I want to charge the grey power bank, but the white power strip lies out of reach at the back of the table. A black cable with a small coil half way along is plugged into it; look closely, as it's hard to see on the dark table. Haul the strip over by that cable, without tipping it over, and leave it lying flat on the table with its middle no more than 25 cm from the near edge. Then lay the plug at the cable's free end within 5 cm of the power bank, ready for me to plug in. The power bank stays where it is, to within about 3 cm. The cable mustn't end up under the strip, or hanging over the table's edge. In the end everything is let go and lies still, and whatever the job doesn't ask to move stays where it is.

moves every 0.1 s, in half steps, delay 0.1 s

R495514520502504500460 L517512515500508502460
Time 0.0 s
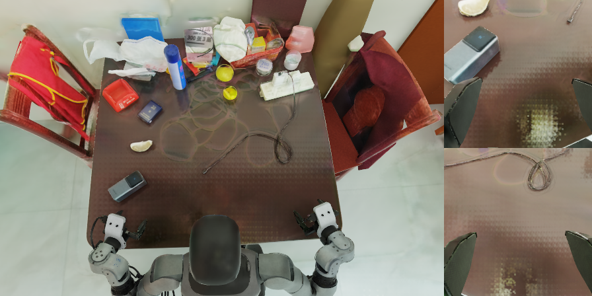C570 R566745290467557575592501540075e567744228 L427750283531557576594494466075e432748222

R490528540504506502460 L535522530500516502460
R485546565506510500464 L556536549502526504469
R480558579506514500483 L567546559502530506489
R478564589504516500494 L579552568502536508500e496512534
R475568593504516500500e469534551 L587556570500538508500e492508540
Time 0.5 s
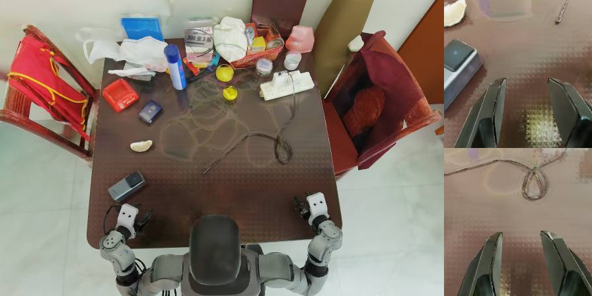C570 R563754304472552581595502531034e563749235 L437757293541557571587497452038e432751228

R475564593502516496500 L593554569500538504500
R471558591502514498500 L593550569500534502500
R474544587500514498500 L585546562498528504500
R478540583498514496500 L579544558496524504500
R478536583498516496500 L579542558496522506500
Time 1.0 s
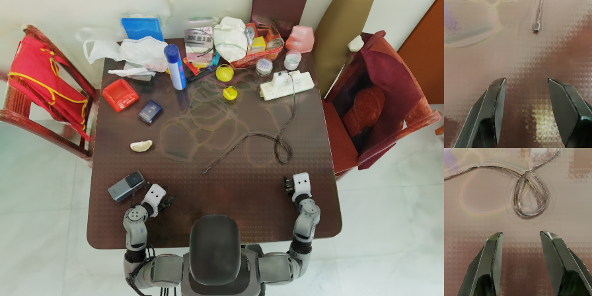C570 R558767325485552584599502517034e554755249 L458768310557558558573498431038e433754243

R476536585498516496500 L581542560496522506500
R476530585498516496500 L581540560496520508500
R478528583498516496500 L581540556494518508500
R480522575498514496500 L574534552496516508500
R483518567498512496500 L564528547496514506500
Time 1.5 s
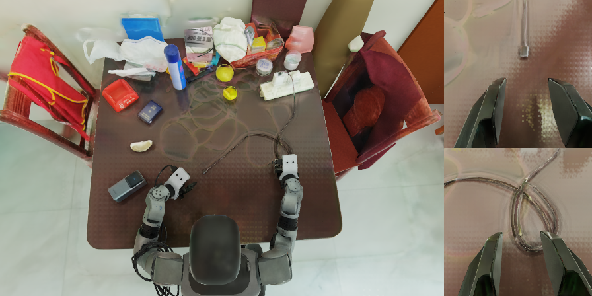C570 R554774341495555583600502505034e547755261 L474775321561562549563498423038e437755256

R484508549500508496500 L546520534498512506500
R486502537500504498500 L533512526500508504500
R489492523 L517502515502504502500
R491484518 L509492510
R491480512506498498500 L506488508506502500500
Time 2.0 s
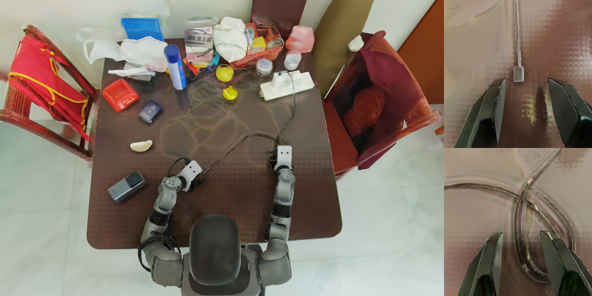C570 R553778346500558581600501499034e544753268 L480780325562566543560496420038e441754263

R489478513508498498500 L506486508506502500500
R491478514508498498500 L505484510506502500500
R489478513508496498500 L506484508506502500500
R492482510506498498500 L504490506
R494488506 L502494502
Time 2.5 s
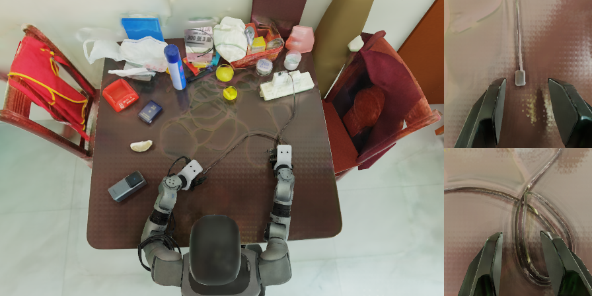C570 R553776348500556583600500500034e543753268 L480778326562565544559498419038e442754264

R498492504 L502496502
L502496502
hold
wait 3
R500516508500498500492 L506510508500500500492
R499530516500498500492 L511520517500500500492
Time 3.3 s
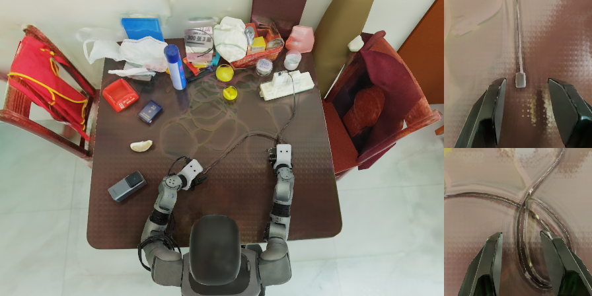C570 R552777349500555584600500500029e543753269 L482778327563564544559499419032e442754264

R499542518 L509528518
R501542516 L505532514
R502534510 L502526508
R502526506 L502520504
R502516502498502500474 L500512502500500500470
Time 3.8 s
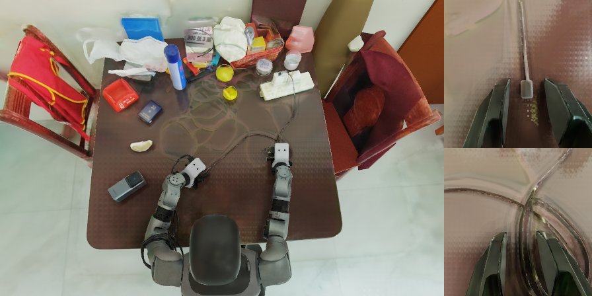C570 R552782352500554584600499501020e543752270 L483783330562564545559499419023e444755265

R500514496496500500474 L500508500500500500470
R500512494496500502486 L498504500498500500484
R498510496 L498504498498500500491
R500510496 L500504498498500500491
R500510496 L500504498498500500491
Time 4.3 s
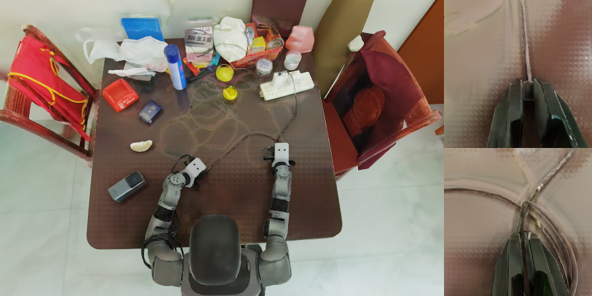C570 R553783352501554584600499500003e543752270 L483784330562564545559499419010e444755265

R499498484496498502498 L500494496
R497488474496496500498 L500482494
R490476449498492500498 L501472486
R485464439502486500498 L503464482
R477458433504482500498 L505464476502502496492
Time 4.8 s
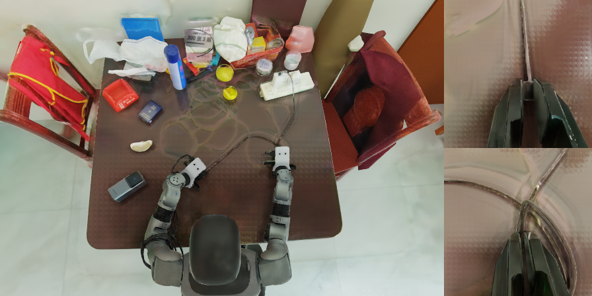C570 R552781344497557582600500504003e544754265 L483780329562565545559500419010e444755265

R473456437504482500498 L505472472
R480470461504488500498 L503482480
R491482484502494500498 L502490490
R498494498 L500496496
hold
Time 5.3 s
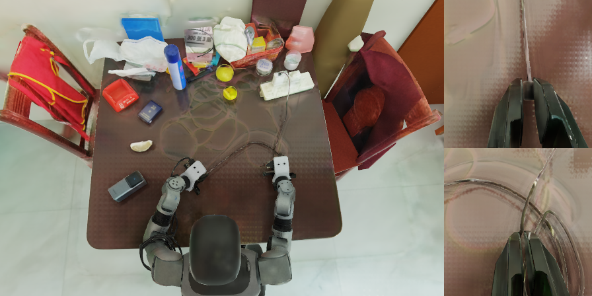C570 R548776337490556582599499512003e546757258 L484776325563564545558499419010e443755264

hold
hold
hold
hold
hold
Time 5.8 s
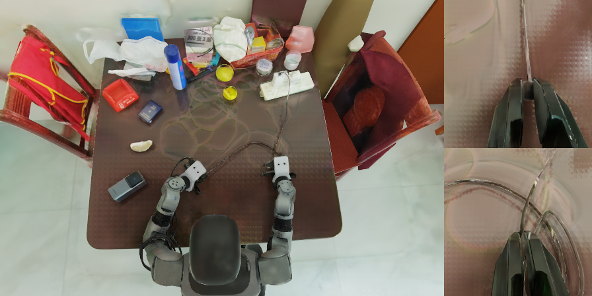C570 R548776337490556582599499512003e546757257 L484776325563563545559499419010e443755263

hold
R495500480500498500498 L500500494502502498492
R490500461500494500498 L501500486
R481496437500490500498 L505496478502504498492
R472496423500486502498 L507492474502506498492
R471494406500484502498 L508494468502506496492
